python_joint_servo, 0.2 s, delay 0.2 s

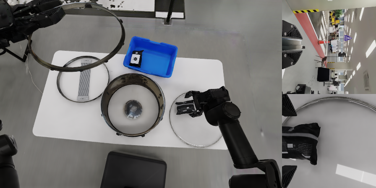R joints -53 -37 55 -66 -160 -2 -81, 520 -239 40, -8 20 -98, -94 -34 0, 97. L joints -53 49 -1 -87 45 43 -61, 598 303 558, 59 -81 -2, -81 -59 -3, 24. Camera 304 7 861, 28 5 -96, 19 -98 0
right.servo_j([-0.924, -0.640, 0.956, -1.151, -2.790, -0.032, -1.410])
right.gripper.move(0.097)
left.servo_j([-0.923, 0.864, -0.022, -1.510, 0.784, 0.756, -1.057])
left.gripper.move(0.024)

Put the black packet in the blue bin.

right.servo_j([-0.920, -0.628, 0.968, -1.112, -2.787, -0.008, -1.383])
right.gripper.move(0.088)
left.gripper.move(0.000)
